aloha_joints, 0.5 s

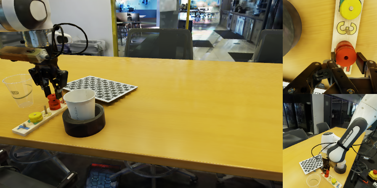R joints -3 4 21 -148 -5 153 18, 420 139 63, -1 0 -100, -8 100 0, 37. Camera -8 -364 349, 83 34 -44, 38 -93 -1
[-0.059, 0.076, 0.366, -2.588, -0.093, 2.663, 0.307, 0.44]

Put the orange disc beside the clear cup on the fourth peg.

[-0.057, 0.095, 0.363, -2.590, -0.113, 2.684, 0.325, 0.01]
